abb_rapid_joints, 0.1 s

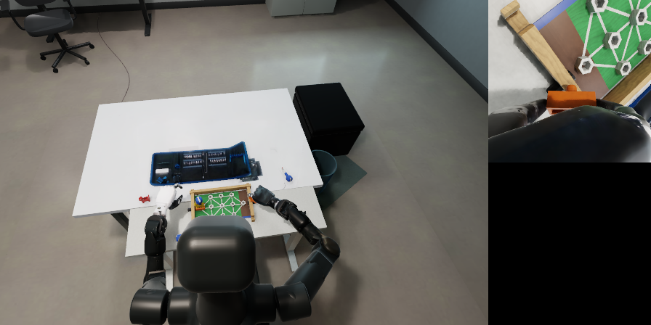R joints -39 -40 45 12 -51 -16 3, 499 -136 63, 21 38 -90, 42 80 43, 46, tips -34 81 169, -36 146 180, -33 94 115, -52 94 112, -70 99 108. L joints -18 15 9 -12 58 -4 -28, 501 215 146, 57 -49 -66, 77 4 63, 29, tips 3 90 164, 5 142 177, 14 99 111, 32 102 111, 50 107 111. Camera -87 -48 1237, 57 -3 -82, -3 -100 2
T_ROB_R: MoveAbsJ [-39.1,-39.6,45.3,11.6,-51.4,-15.6,3.3], vmax, fine, tool0;
T_ROB_R: g_MoveTo 45.6;
T_ROB_R: Set_thumb [-33.6,80.5,168.8];
T_ROB_R: Set_index [-36.4,146.1,179.5];
T_ROB_R: Set_middle [-33.2,93.8,115.3];
T_ROB_R: Set_ring [-51.8,94.4,112.5];
T_ROB_R: Set_little [-70.1,98.6,108.5];
T_ROB_L: MoveAbsJ [-18.2,15.5,9.4,-12.5,57.9,-4.5,-28.2], vmax, fine, tool0;
T_ROB_L: g_MoveTo 28.9;
T_ROB_L: Set_thumb [3.4,90.4,163.8];
T_ROB_L: Set_index [5.4,142.4,177.3];
T_ROB_L: Set_middle [13.5,99.0,111.3];
T_ROB_L: Set_ring [32.1,102.4,110.9];
T_ROB_L: Set_little [49.6,107.0,110.6];

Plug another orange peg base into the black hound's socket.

T_ROB_R: MoveAbsJ [-43.6,-35.0,51.6,15.7,-63.3,-14.9,-8.1], vmax, fine, tool0;
T_ROB_R: g_MoveTo 36.1;
T_ROB_L: g_MoveTo 33.2;
T_ROB_L: Set_thumb [3.4,91.0,163.6];
T_ROB_L: Set_index [5.4,142.1,177.2];
T_ROB_L: Set_little [49.5,107.0,110.5];
